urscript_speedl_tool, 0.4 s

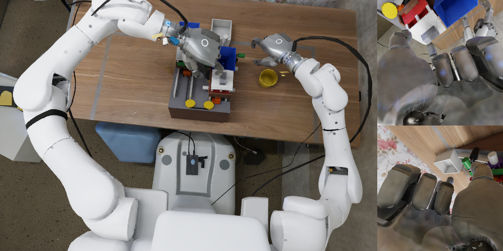R 263 826 451, -11 96 26, 14 27 -95, 41, tips -65 -135 237, -62 -189 238, -29 -143 139, -8 -144 134, 11 -149 126. L 67 699 314, 21 98 3, 97 -21 9, 36, tips -66 144 221, -65 190 222, -33 153 124, -12 156 120, 8 161 112. Camera 1037, 0 98 20, 100 0 0

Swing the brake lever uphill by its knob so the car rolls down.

speedl(in_tool([-0.015, -0.014, 0.042, -0.01, -0.37, 0.24]), a=5) # right
rq_move(148) # right
set_thumb([0.000, 0.000, 0.000]) # right
set_index([0.000, 0.000, 0.000]) # right
set_middle([0.000, 0.000, 0.000]) # right
set_ring([0.000, 0.000, 0.000]) # right
set_little([0.000, 0.000, 0.000]) # right
speedl(in_tool([-0.035, 0.094, 0.027, 0.30, -0.12, 0.26]), a=5) # left
rq_move(153) # left
set_thumb([0.000, 0.000, 0.000]) # left
set_index([0.000, 0.000, 0.000]) # left
set_middle([0.000, 0.000, 0.000]) # left
set_ring([0.000, 0.000, 0.000]) # left
set_little([0.000, 0.000, 0.000]) # left
